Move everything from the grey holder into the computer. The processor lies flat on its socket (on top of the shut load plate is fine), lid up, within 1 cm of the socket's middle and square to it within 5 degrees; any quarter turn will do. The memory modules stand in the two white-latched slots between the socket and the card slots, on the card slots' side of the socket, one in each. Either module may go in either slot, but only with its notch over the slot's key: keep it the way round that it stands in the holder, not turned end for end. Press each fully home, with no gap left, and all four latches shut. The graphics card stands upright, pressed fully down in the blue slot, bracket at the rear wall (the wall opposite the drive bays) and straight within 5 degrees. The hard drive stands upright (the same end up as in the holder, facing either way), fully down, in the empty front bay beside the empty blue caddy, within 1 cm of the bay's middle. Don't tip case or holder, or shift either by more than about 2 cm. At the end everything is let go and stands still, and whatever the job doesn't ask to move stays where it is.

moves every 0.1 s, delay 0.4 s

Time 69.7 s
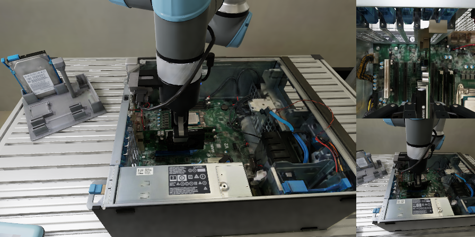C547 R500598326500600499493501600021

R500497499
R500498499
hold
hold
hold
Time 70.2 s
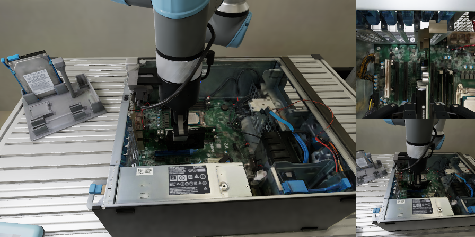C547 R500597326500600499493501600021

hold
R500502499500500502490
R499504499500500503490
R499505499500500503490
R499507499
R500508501
R500508501
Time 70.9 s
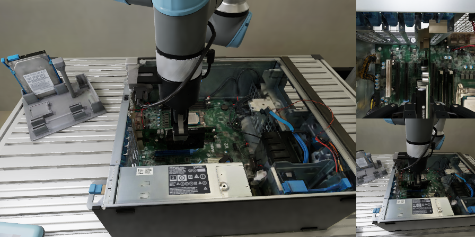C547 R500597326499600499494501600021

R500506501
R500505501
R500504501
R500503502
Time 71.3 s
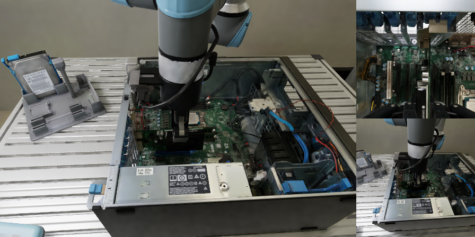C547 R500598325497600498494501600021

R500503502
R500502502
hold
hold
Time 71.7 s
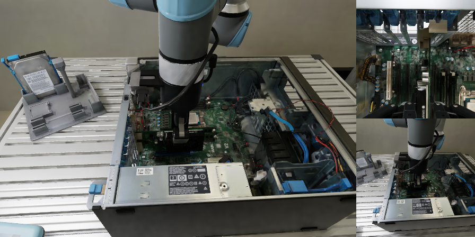C547 R500598325497600498494501600021

hold
hold
R500500499
hold
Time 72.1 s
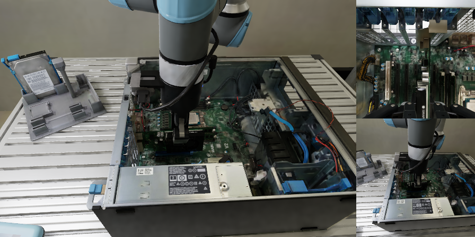C547 R500599326497600499493501600021

R500501499
hold
R500501499
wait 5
R500502500
R500503501
R500503501
R500503501
R500503500
R500503500
R500503500
R500504500
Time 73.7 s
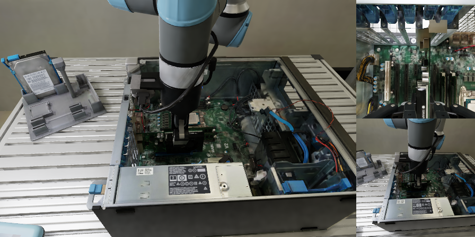C547 R500600326497600499493501600021

R500503500
R500503500
R500503500
R500503500
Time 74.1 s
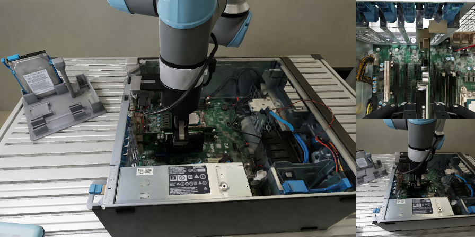C547 R500601326497600499493501600021

R500503500
R500503500
R500503500
R500503500
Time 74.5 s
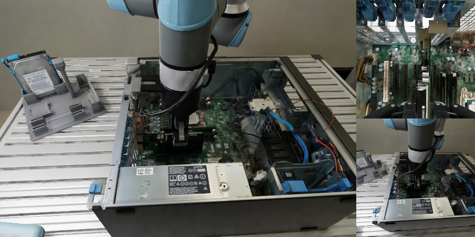C547 R500601326497600499493501600021

R500502500
R500502500
R500502500
hold
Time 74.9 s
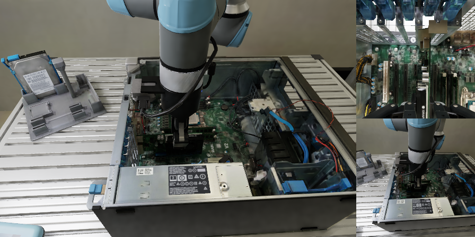C547 R500602326497600499493501600021

R500502500
R500502500
R501502500
R500500500
hold
R500499500
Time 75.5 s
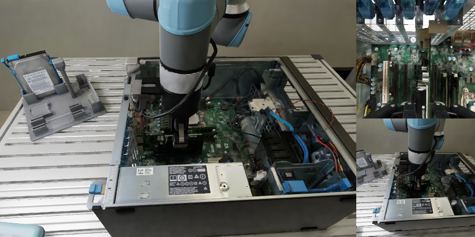C547 R500603326497600499493501600021

hold
R500499500500500500514
R500499500500500500511
R500499500500500500511
R500499500500500500511
R500499500500500500505
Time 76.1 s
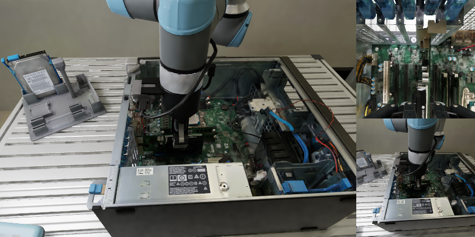C547 R500603326497600498493501600021

hold
hold
hold
R500491499
